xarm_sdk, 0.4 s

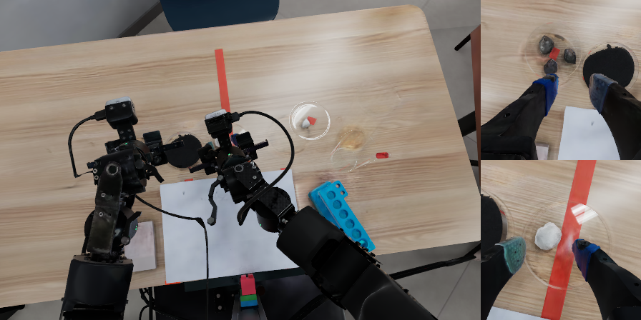R 375 27 31, 61 15 -78, 25 -97 1, 41. L 357 180 111, 46 7 -88, 14 -99 -1, 28. Camera 150 15 748, 24 -3 -97, -11 -99 0
right.set_servo_cartesian([374.6, 27.0, 30.5, 179.5, -39.0, 14.5])
right.set_gripper_position(380)
left.set_servo_cartesian([357.2, 180.1, 110.7, -179.6, -27.8, 7.9])
left.set_gripper_position(258)

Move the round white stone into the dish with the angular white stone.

right.set_servo_cartesian([382.8, 27.7, 22.7, 179.8, -38.9, 14.2])
right.set_gripper_position(392)
left.set_gripper_position(249)
